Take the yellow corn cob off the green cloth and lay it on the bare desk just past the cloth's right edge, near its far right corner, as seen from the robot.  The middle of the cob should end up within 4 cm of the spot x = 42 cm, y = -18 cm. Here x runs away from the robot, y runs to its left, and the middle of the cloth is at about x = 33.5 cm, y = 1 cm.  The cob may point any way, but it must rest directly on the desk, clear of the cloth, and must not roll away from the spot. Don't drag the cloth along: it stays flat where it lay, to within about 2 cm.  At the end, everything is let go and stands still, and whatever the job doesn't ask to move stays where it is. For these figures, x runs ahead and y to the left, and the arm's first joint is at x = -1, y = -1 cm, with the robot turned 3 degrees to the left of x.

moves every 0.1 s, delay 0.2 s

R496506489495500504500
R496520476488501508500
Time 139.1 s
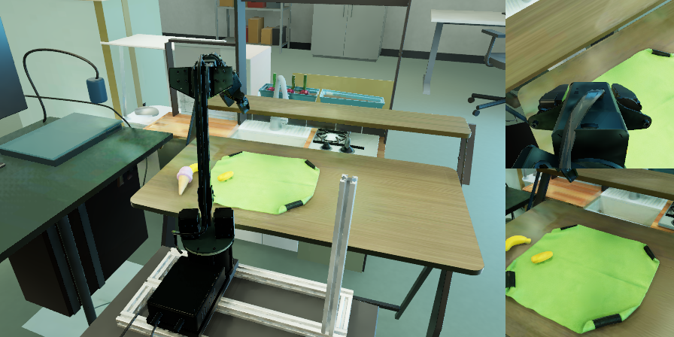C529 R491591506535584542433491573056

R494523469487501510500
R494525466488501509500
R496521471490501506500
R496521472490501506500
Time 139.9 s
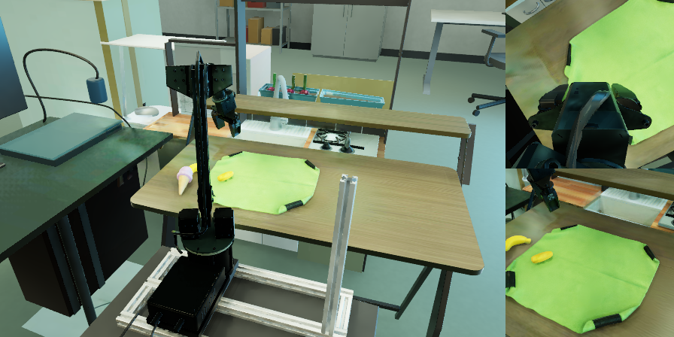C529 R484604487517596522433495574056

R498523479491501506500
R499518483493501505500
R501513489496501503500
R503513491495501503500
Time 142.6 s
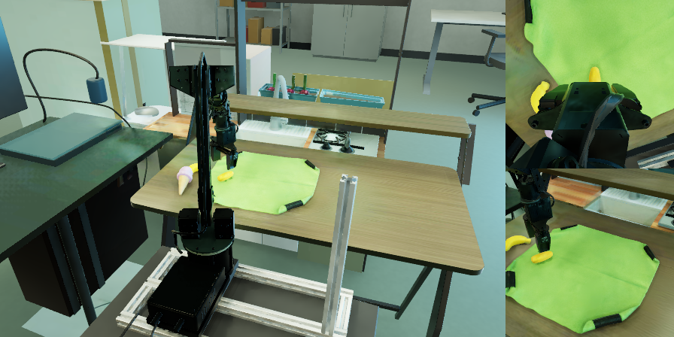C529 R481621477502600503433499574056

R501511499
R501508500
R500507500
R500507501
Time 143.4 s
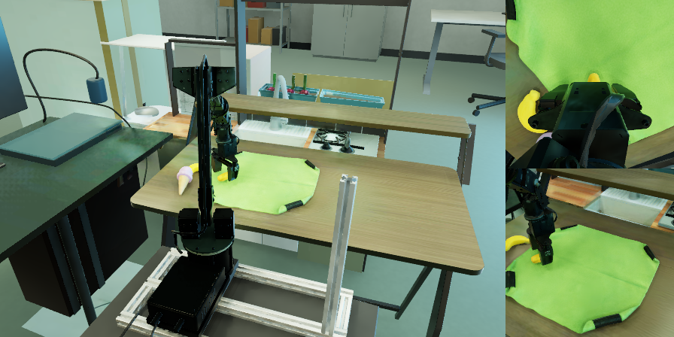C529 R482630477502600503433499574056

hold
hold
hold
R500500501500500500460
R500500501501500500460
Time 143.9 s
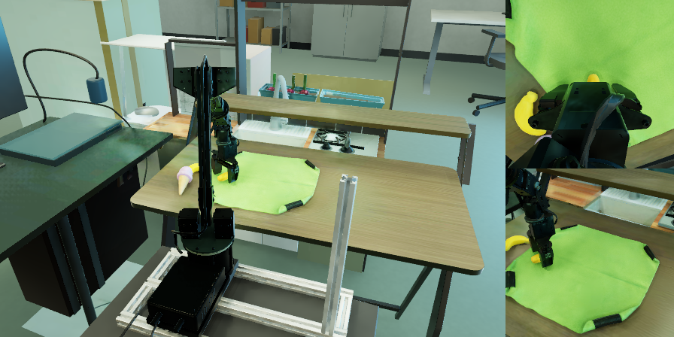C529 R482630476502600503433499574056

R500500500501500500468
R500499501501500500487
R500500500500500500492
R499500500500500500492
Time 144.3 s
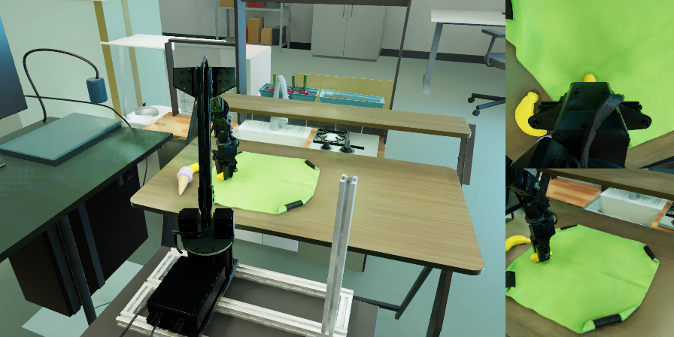C529 R482630477502600503433499574017

R500499500500500500493
hold
hold
hold
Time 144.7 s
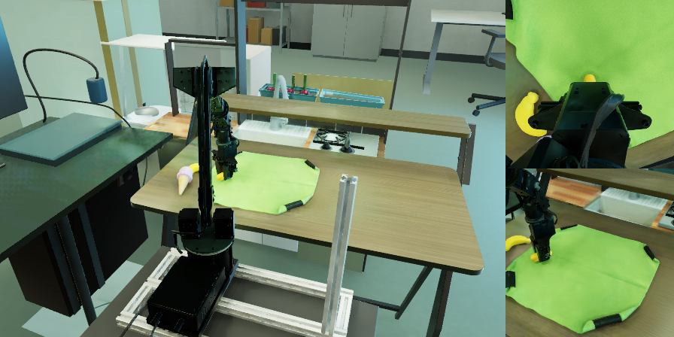C529 R482630477502600503433499574017

hold
R507490500
R513480500
R525480501
R533482502
R538484502
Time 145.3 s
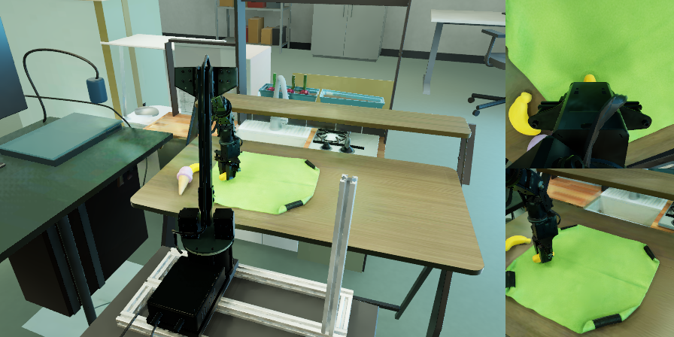C529 R486628475501600500432501573017

R526490501
R526493501
R532493500
R538493501
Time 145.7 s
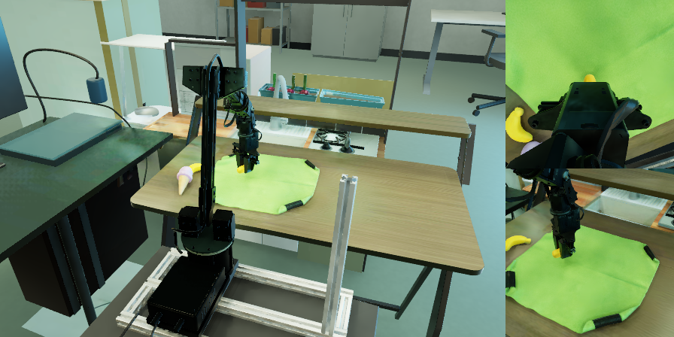C529 R496624476501600501433500574017

R528495500
R528497500
R534499500
R537499501
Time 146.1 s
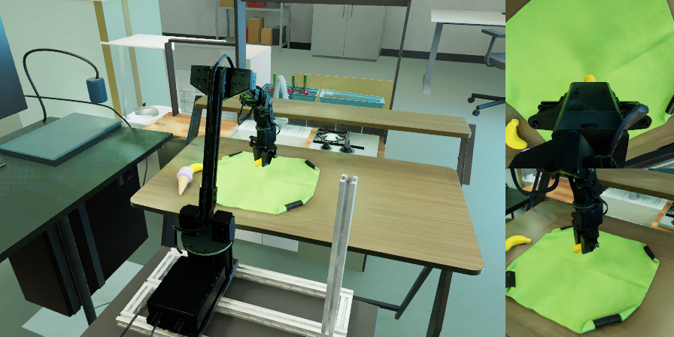C529 R509620477501600503433499574017

R528499498
R527501498
R533502500
R538502501
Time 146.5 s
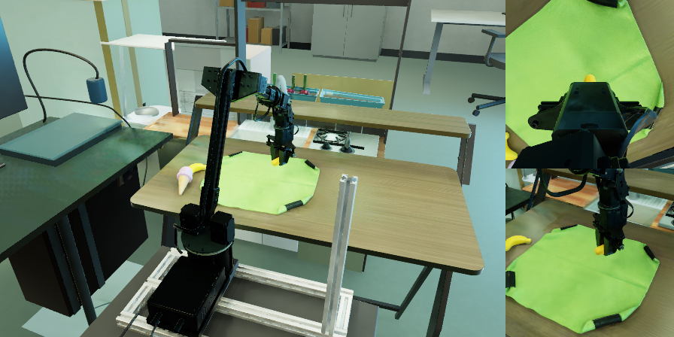C529 R519620477501600503433499574017

R527503497
R527504498
R533504499
R538506499
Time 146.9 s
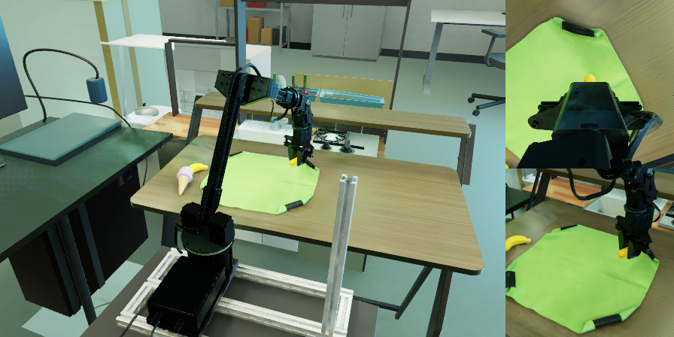C529 R532620478501600503433498574017

R526506497
R527508497
R530509498
R530512498
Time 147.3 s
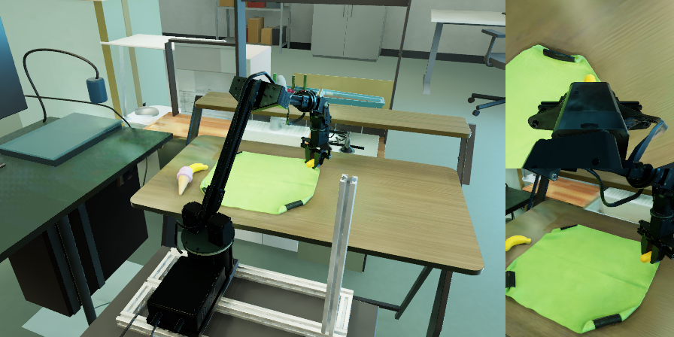C529 R542622478501600503434498575017

R526510497
R520511497
R514512497
R511510497
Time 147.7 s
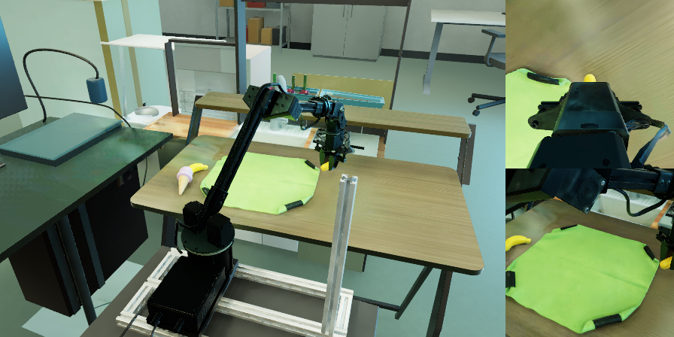C529 R553625479502600504434498575017

R510507498
R508506498
R506505498
R505506498
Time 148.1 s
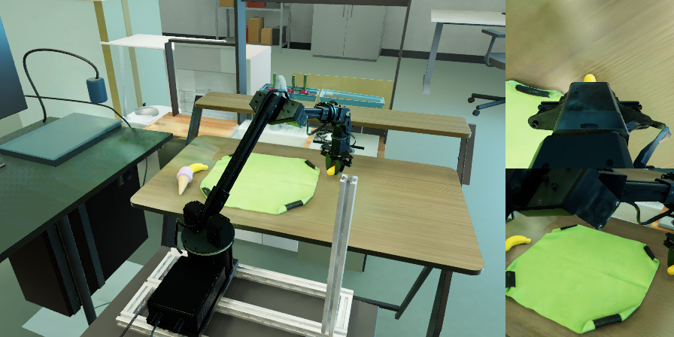C529 R556629479501600504434498575017

R504507498
R504507498
R503504498
R503501498
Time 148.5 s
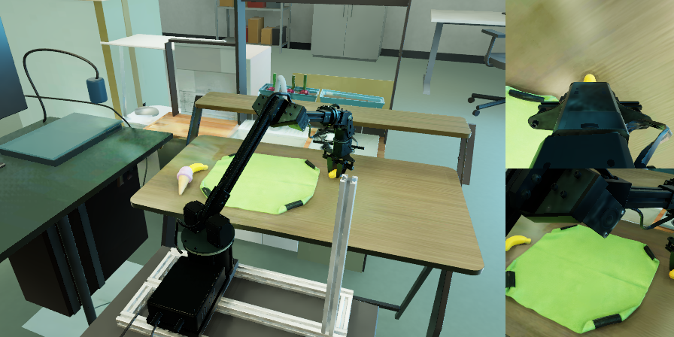C529 R557631479500600502434498575017

R502500498
R502501499
R503501498
hold
R501501499
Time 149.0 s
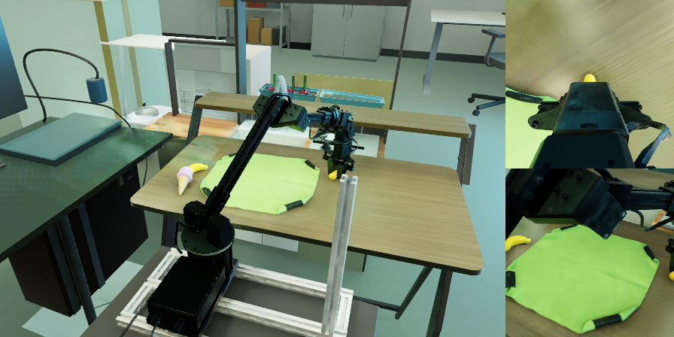C529 R557631478501600502434499575017

hold
hold
R500500500500500500522
R500499500500500500522
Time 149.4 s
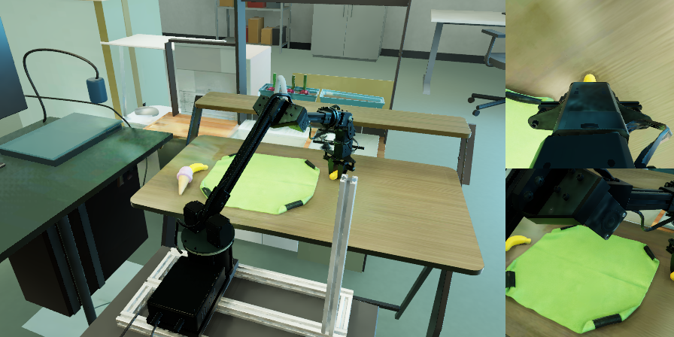C529 R558631478502600502434500575017

R500500500500500500514
hold
hold
hold
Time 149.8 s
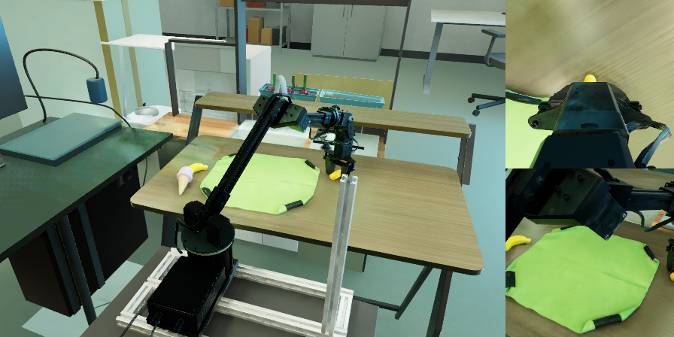C529 R558631478502600502434500575038

hold
R500487500500500500517
R499475500500500500517
R501460501501500499509
R501452501
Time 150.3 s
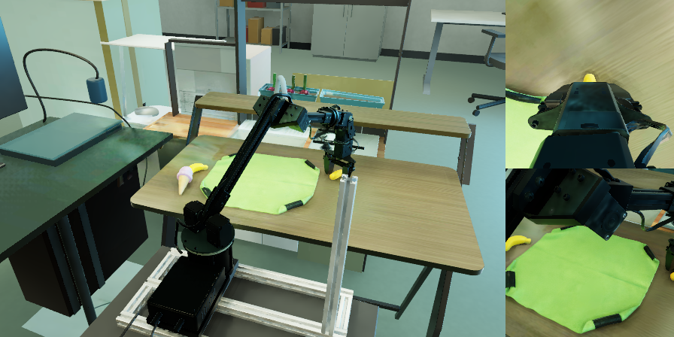C529 R557631478500600500434500575050

R501465503
R501485502
R500496501
R499497500
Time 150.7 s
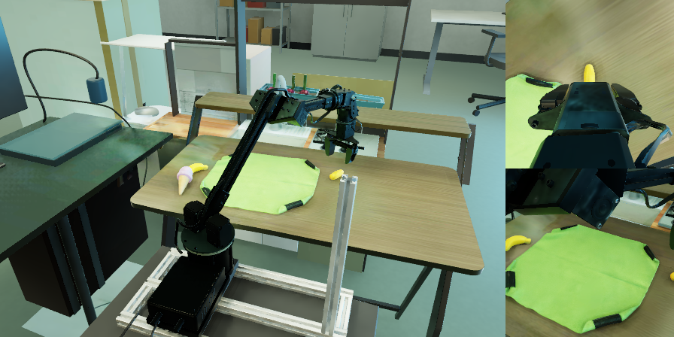C529 R558616478502600502434500575055

R499498501
hold
hold
hold
hold
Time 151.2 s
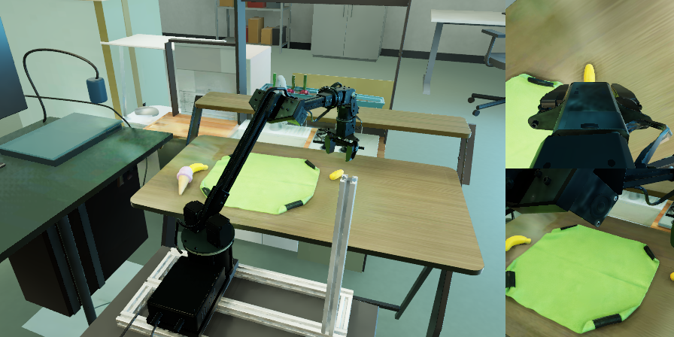C529 R558616478502600502434500575055

hold
hold
hold
hold
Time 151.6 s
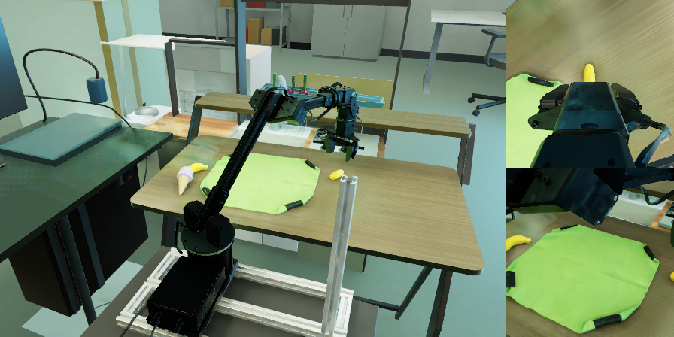C529 R558616478502600502434500575055

hold
hold
hold
hold
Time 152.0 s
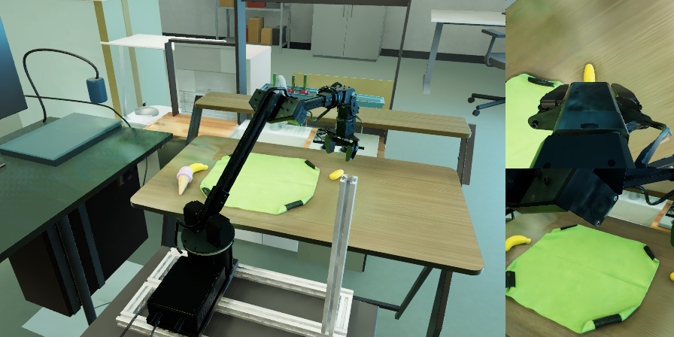C529 R558616478502600502434500575055

hold
hold
hold
hold
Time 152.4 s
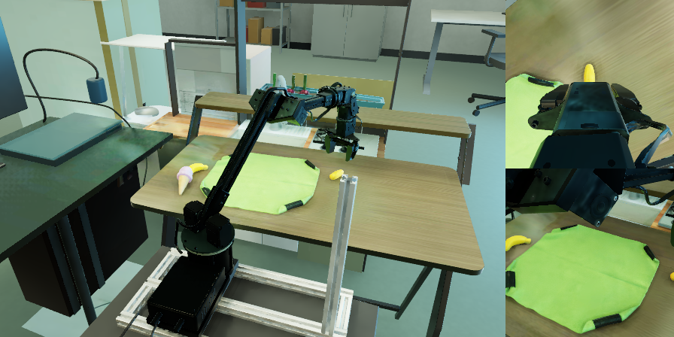C529 R558616478502600502434500575055

done
